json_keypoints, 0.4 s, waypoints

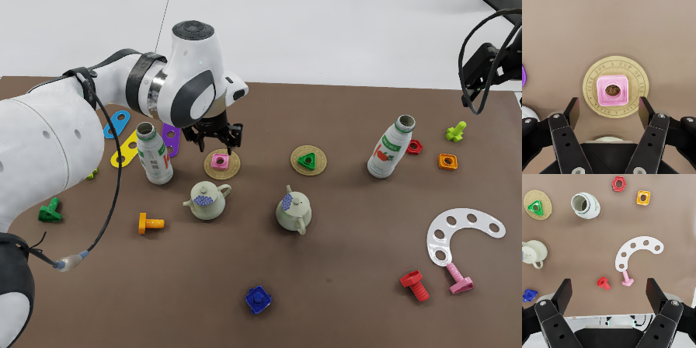R 544 -355 362, 3 -1 -100, -5 -100 1, 88. L 645 130 65, -1 0 -100, -11 -99 0, 68. Camera 167 0 762, 51 2 -86, 4 -100 0
{"right": {"points": [540.6, -353.2, 482.4, 546.2, -301.1, 361.8, 541.4, -408.6, 363.1]}, "left": {"points": [645.9, 129.4, 184.8, 639.8, 86.1, 64.8, 649.2, 173.4, 64.9]}}

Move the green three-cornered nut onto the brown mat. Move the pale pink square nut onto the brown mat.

{"left": {"points": [644.9, 123.7, 172.8, 640.6, 79.8, 52.8, 648.9, 167.7, 52.8]}}
